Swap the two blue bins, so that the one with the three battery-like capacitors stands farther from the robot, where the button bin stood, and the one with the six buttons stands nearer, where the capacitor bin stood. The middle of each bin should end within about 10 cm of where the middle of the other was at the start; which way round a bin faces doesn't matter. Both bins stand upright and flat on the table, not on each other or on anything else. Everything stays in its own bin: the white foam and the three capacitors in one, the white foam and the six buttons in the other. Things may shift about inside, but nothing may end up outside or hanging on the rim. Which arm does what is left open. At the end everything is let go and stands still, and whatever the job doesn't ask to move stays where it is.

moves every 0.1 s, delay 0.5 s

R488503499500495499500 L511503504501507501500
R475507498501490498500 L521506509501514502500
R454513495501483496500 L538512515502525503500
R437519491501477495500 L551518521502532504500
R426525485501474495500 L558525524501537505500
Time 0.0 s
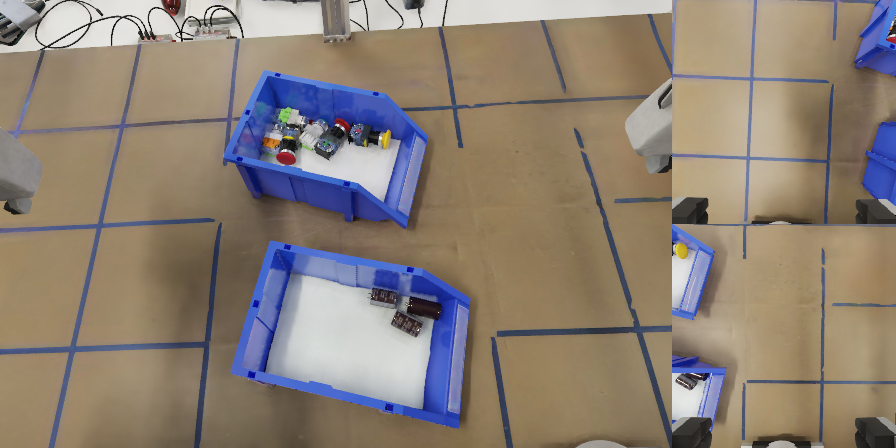C566 R585597307501600498600500504078e589524190 L400600297499600498600501506078e406525180

R421528481501473496500 L559530526501538506500
R422530475501473496500 L557532527500538507500
R424531472501474496500 L555532528500538507500
R426533468500475496500 L553531529500538507500
R427534465499475496500 L553530529501537507500
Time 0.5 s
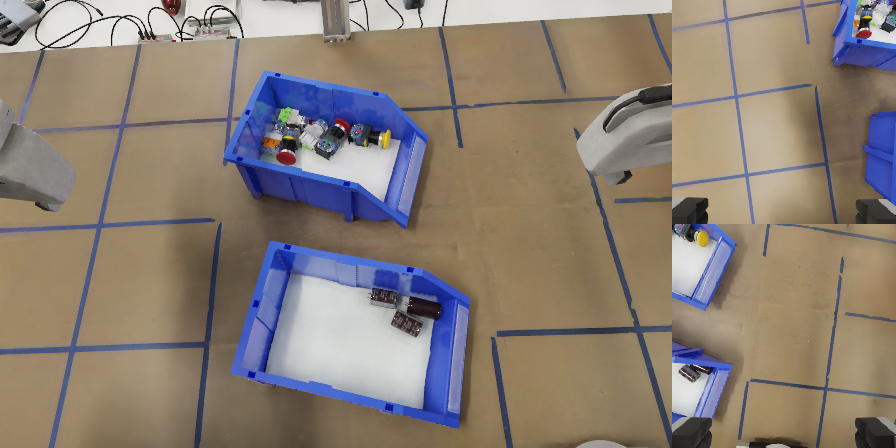C566 R572599306505600500598495520078e590524190 L410600302496600504598504483078e404524183

R429536461499476496500 L554531530501537507500
R430537458499476496500 L555533529501537507500
R434539454499477495500 L556535529501537507500
R436541451499477495500 L557538530501538507500
R440543448498476495500 L559540530501539507500
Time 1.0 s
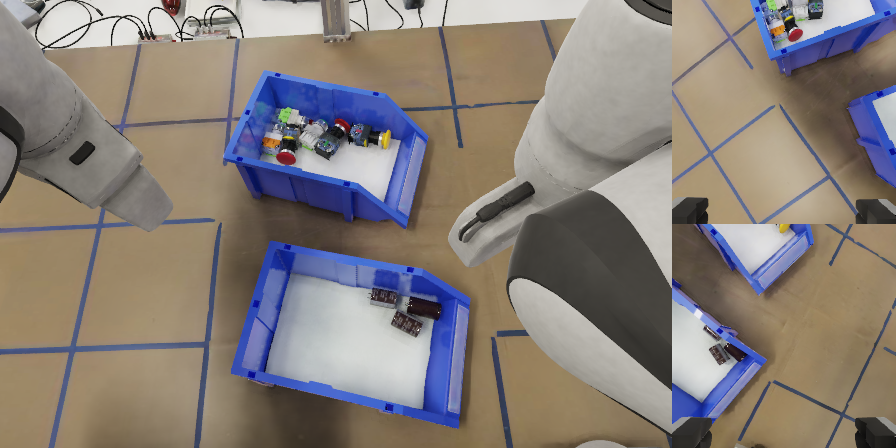C566 R546607296511599506586487549078e593524190 L430609309493599510582511443078e402519195

R442544447498476495500 L560542531501539507500
R446546447498476494500 L562545531501539506500
R448546448499476494500 L563547532501539506500
R454544455499477494500 L558545529501536506500
R460541460499479494500 L552543527501533505500
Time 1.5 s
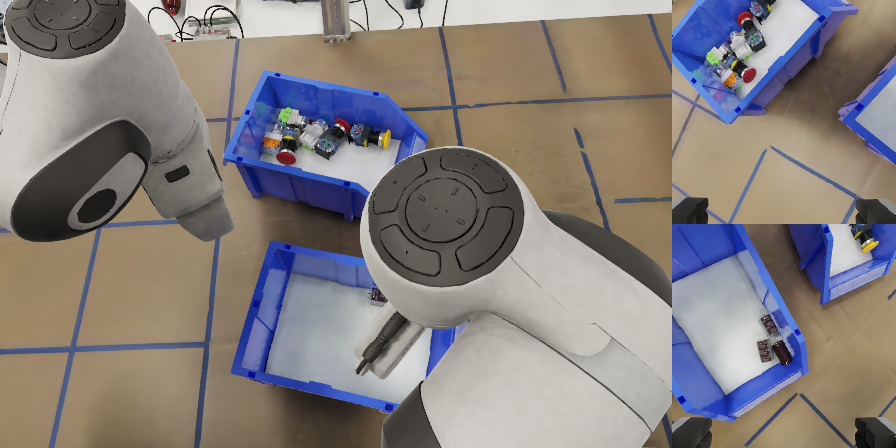C566 R518619278515598514561480576078e591522196 L451620319492598519541520411078e408517216

R469534470498484496500 L541535522500525504500
R476527478497489497500 L532528518500520503500
R484518489497494498500 L520518513501513502500
R490511496498497498500 L512510509501508502500
R494507500 L506506505501504501500
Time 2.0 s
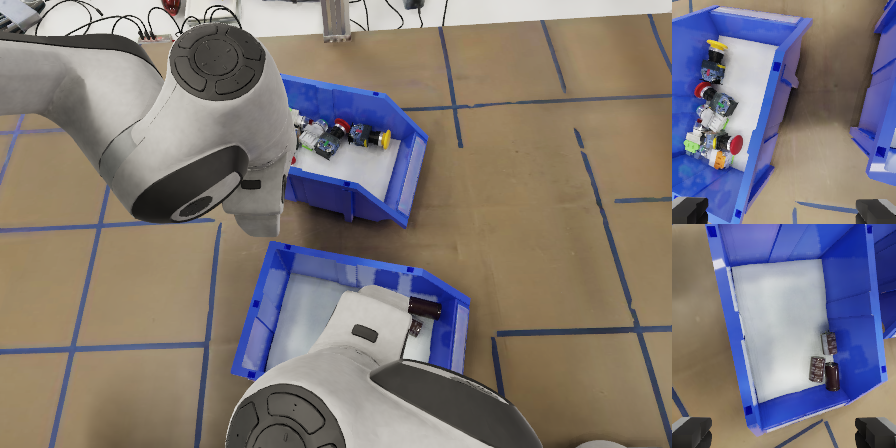C566 R501633258516596522532474591078e583519205 L472633328495597525494525403078e415520237

R496505502 L503504504500503501500
R497505502 L503504503
R498505502 L502504502
R498505501 L502505502
R498504500 L502505502
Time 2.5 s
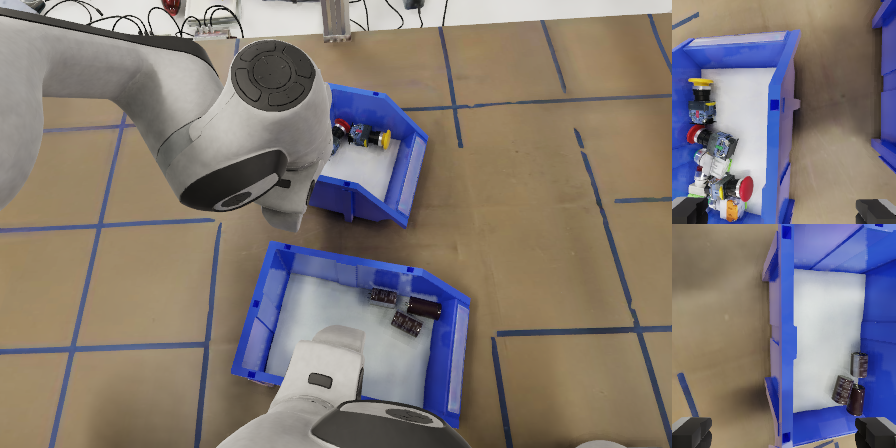C566 R494640250516596522520475595078e576518213 L481641333498597526476525406078e420525249

R498503499 L502504502
L501502501
hold
hold
R501499500
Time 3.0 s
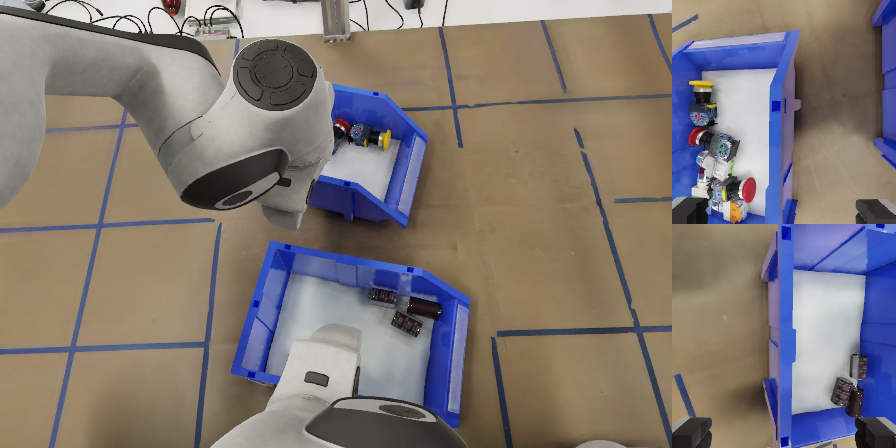C566 R494641251517596522519475595078e575518215 L482641333498596526473525407078e420525249

R501499501
R501499501
R501499501
R501499501
R502499501
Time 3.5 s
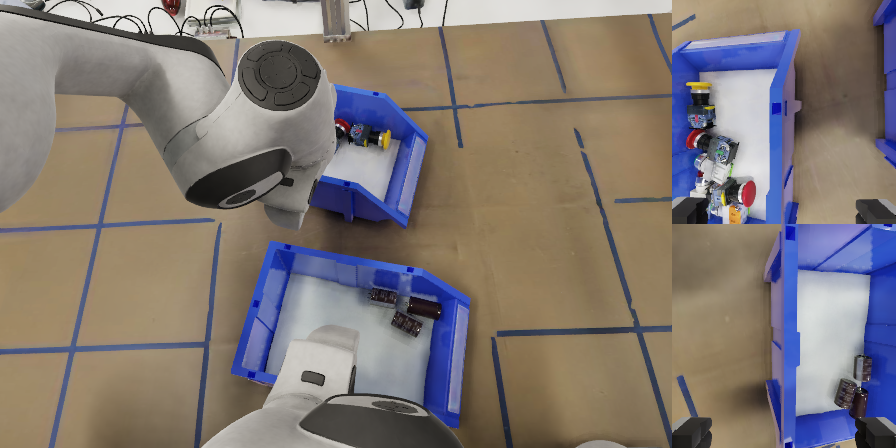C566 R493642250517596521519476595078e574518216 L482642334498597526473524407078e421526250

R501499501
R502499501
R501499501
R501499501
R501499500
R501499500
R501499500
R504512504 L499513505
R507526509 L498526511
R508535509 L499535514500500500500
R507541506497501500469 L502542515500500499468
R504541501495501500469 L506543514499499498468
R501537499494501501484 L508539513499499498483
R500532497494501501506 L509533512500498498505
R499526497494501501505 L508526511
R499521498495501500500 L508521510
R499518499496501500500 L507519509
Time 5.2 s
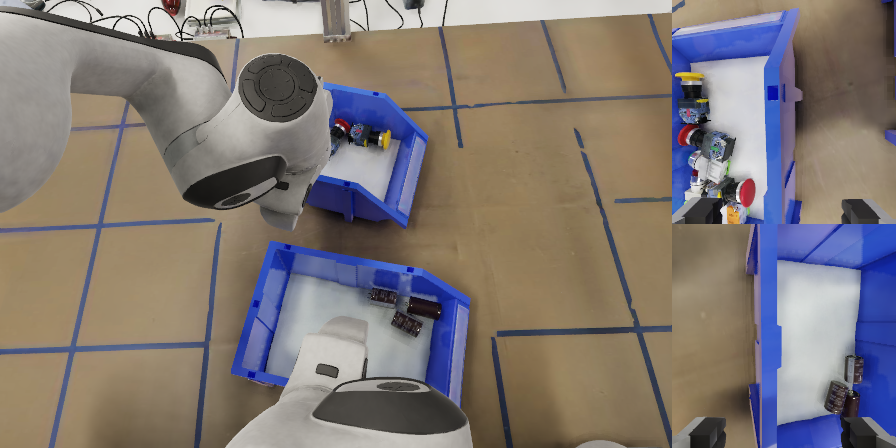C566 R496648255517595527519470594052e571518222 L479648336496596527470525408052e422528254

R497514500496501500500 L506515508
R497514500496501500500 L506516507
R496514500496501500500 L506517507
R496513499496501501500 L506515507
R496513498496501501500 L506515506
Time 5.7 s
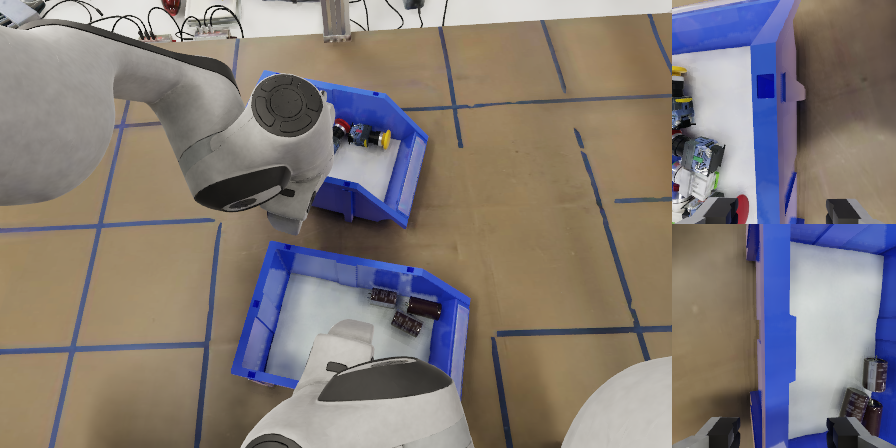C566 R498657256517595525519472594047e566520233 L480657338496596526470524408046e424532261

R496512498496501500500 L506514506
R496511498497501500500 L506513506
R496509498497501500500 L506511505
R496509497497501500500 L506510505
R496508497497500500500 L506510505
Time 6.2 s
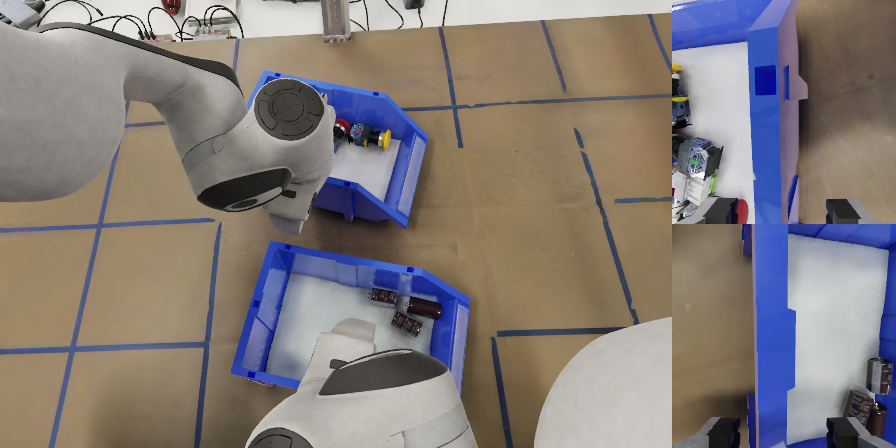C566 R498659257517595525519472594047e564521236 L480659339496596527470524408046e425534262

R496508497497500500500 L506509505
R496507497497500500500 L505509504
R496505497 L504507503
R497503498 L502504502
R498501499
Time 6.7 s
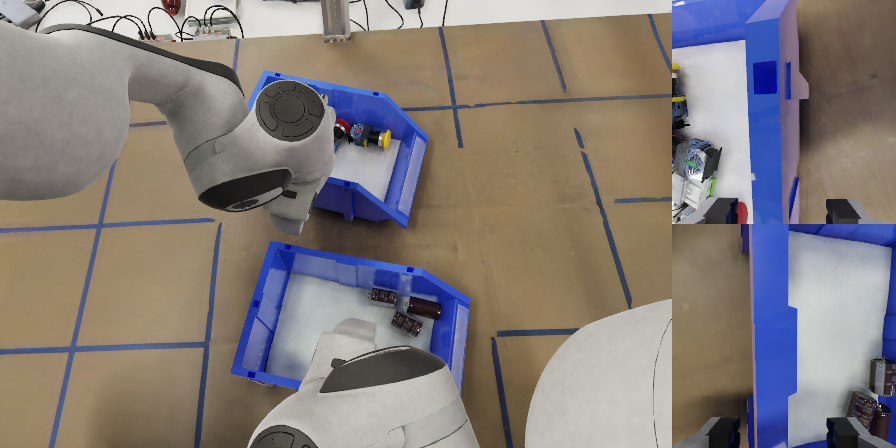C566 R498660257517595525519472594047e564521238 L480660340496596527471524408046e426535263

L500498500
R501498500 L499497499
R501497500 L499497499
R501497501 L499497498
R502497501 L499497498
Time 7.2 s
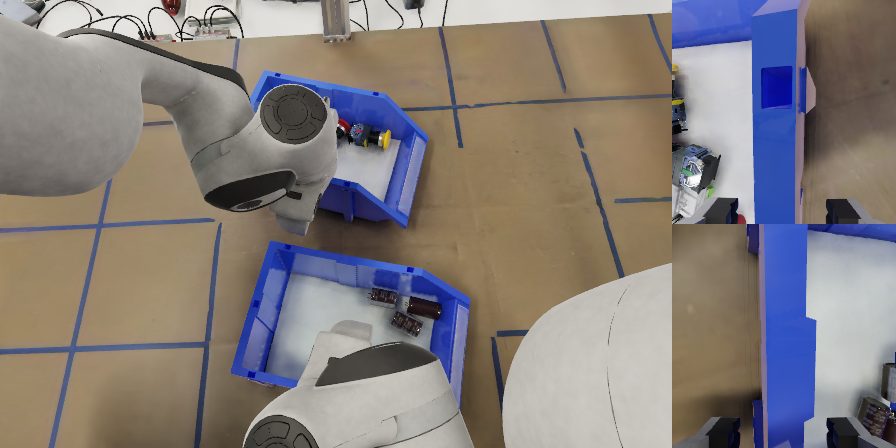C566 R497662256517596521520476595047e562523242 L481663341497596526472525407046e427537265

R502497501 L499497498
R502497501 L498497499
R502497501 L498497499
R502497501 L498497499
R502497501 L498497499
R502498501 L498498499
R502498501 L498498498
R502499500 L498499498
R503500499 L498500497
R503501499 L498500497
R502501499 L498501497
L499500498
hold
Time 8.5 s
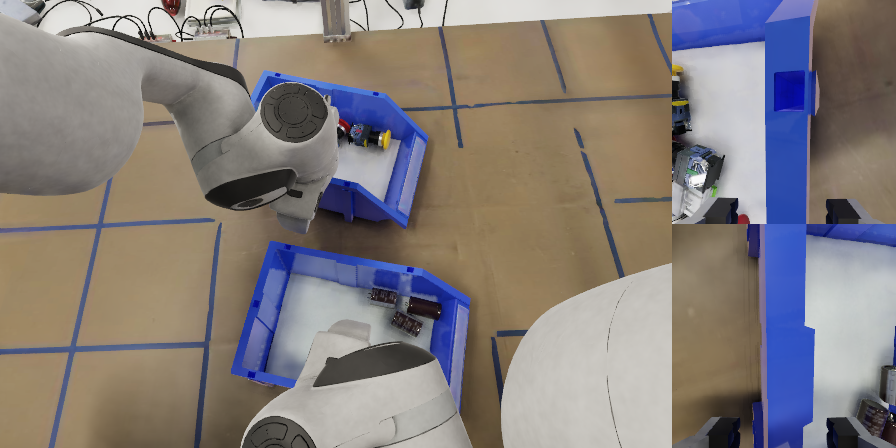C566 R497662256516596522519475595047e562523241 L482662341497596527472525407046e427537265

hold
hold
hold
hold
hold
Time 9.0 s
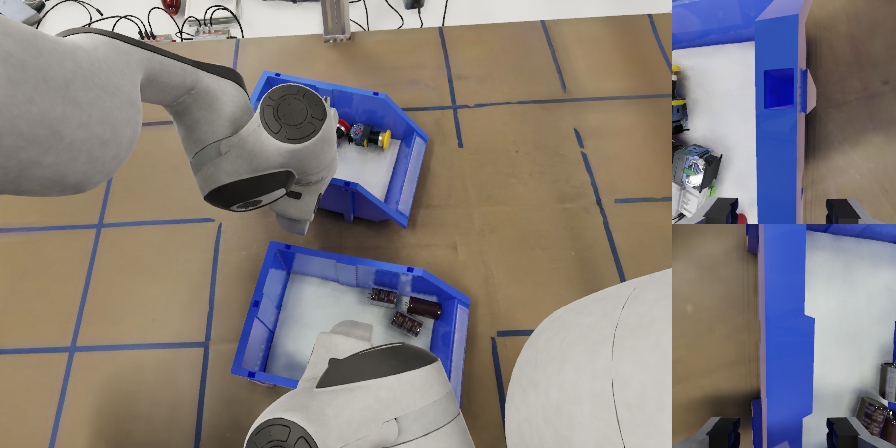C566 R498662256517596522519475595047e562522241 L481662341497596527472525407046e427537265

R499500499499500500460 L500500500499500500460
R499500499499500500460 L500500500499500500460
R499500499499500500470 L500500500499500500469
R499500500499501500491 L500501500499500500491
R499500500500501500494 L500501500499500500493
R499500500500500500494 L500501500499500500493
R499500500500500500494 L500501500499500500493
R499496500 L500498500
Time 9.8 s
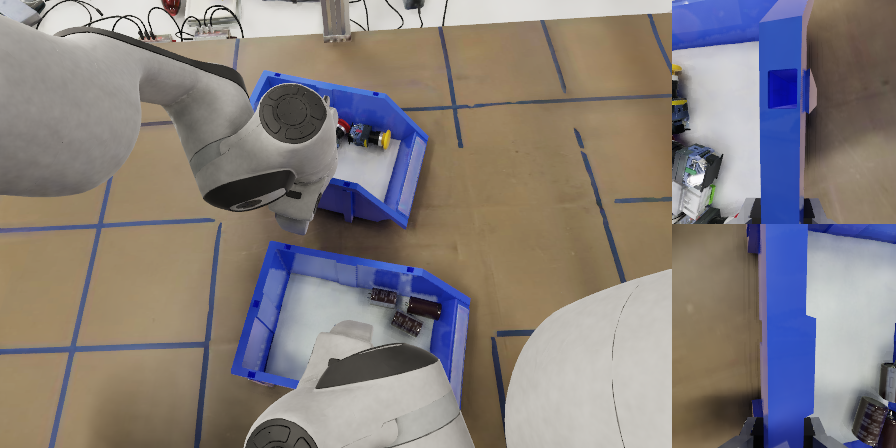C566 R498662256517596522519475595008e562522241 L481662341497596527472525407008e426536265

R499493501 L500494500
R499483501 L500485500
R500474503 L501475501
R501466505 L501466502
R503461507505498500494 L501457503
R505468508506498499494 L501460504503501498493
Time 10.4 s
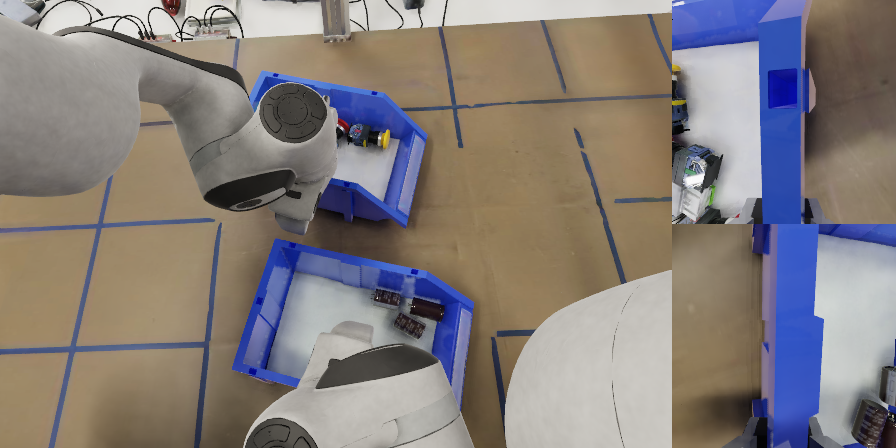C566 R498662256517596522520475595006e562522241 L481662341497596527472525407007e426536265

R506477509506498499493 L501465505504501498493
R506486507506498499493 L502473505504501498493
R504492505504498499493 L502479505503501498493
R503494504503498499493 L503482506503501498493
R501494504502498499493 L503483507503501498493
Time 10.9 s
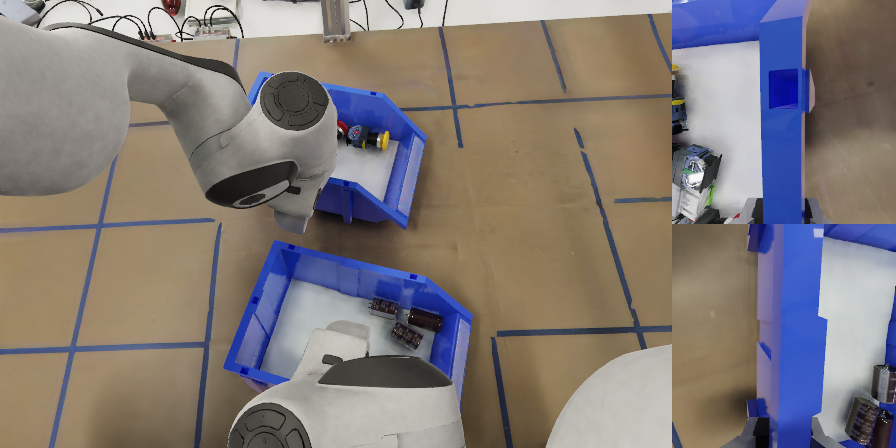C566 R496656254517597516522481596007e565520234 L481660339496597523473521406007e425535264

R500494504 L503483507503501498493
R500494504 L503486506503500498493
R500495503 L502491504
R500497501 L502497501
L501503499
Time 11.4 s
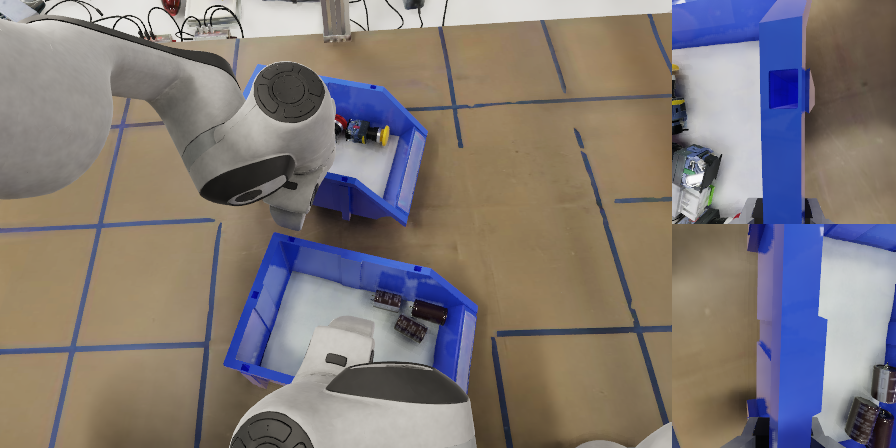C566 R497652255517597519521477595007e569519226 L481655339496597524472522406007e423532261

L501505499
R500501498 L501505499
L501504500
L502503501
L502502502
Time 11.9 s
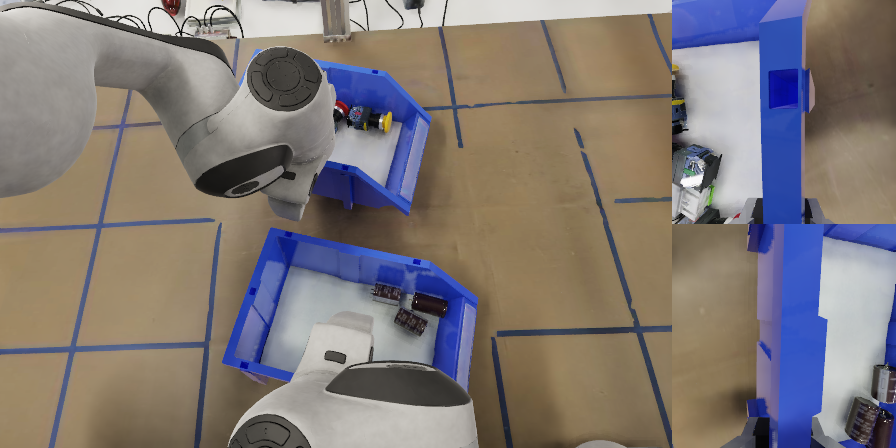C566 R497651256517596522519475595007e570519225 L481650341497596527472525407007e423531259

L501502502
L501502502
L501502502
R504501503500501500493 L493502504
R508501506 L484502505
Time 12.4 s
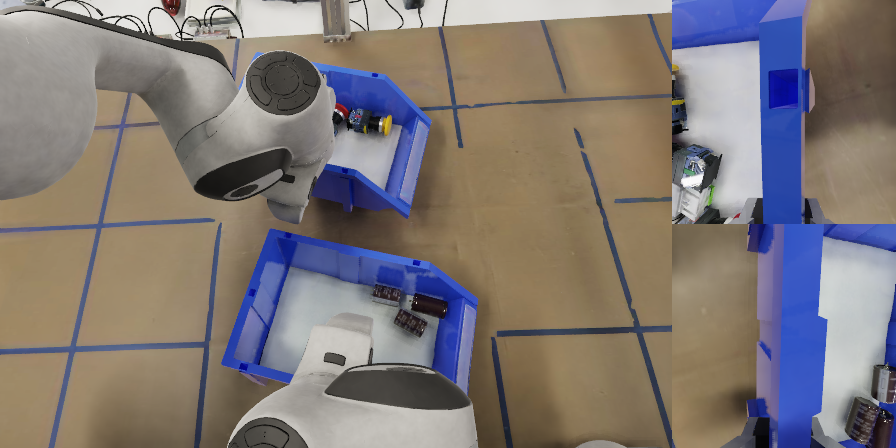C566 R497650256517596522519475595007e570519224 L481651340498596526472525407007e422531259

R516501511500502500493 L468502508
R523500516501503500493 L455502509
R531498522501503501493 L438500510
R536497527502503502493 L427497510
R541496533503503502493 L420494507
R543496537503503502493 L418490503
R545497546503503502493 L424488495501501501493
R545498555502502503493 L431488489501500501493
